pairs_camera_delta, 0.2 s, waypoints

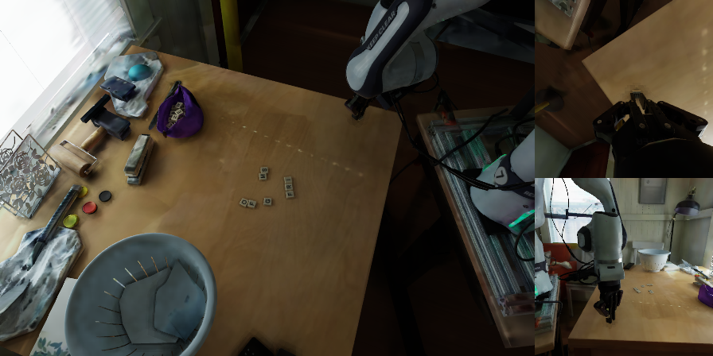R 255 -181 1022, 0 49 87, -75 57 -32, 17. Camera 821, 0 -50 -86

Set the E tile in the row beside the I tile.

position x=-40 y=+26 z=-33 rotation rx=-1.1 ry=+4.1 rz=+6.2 grip=-17
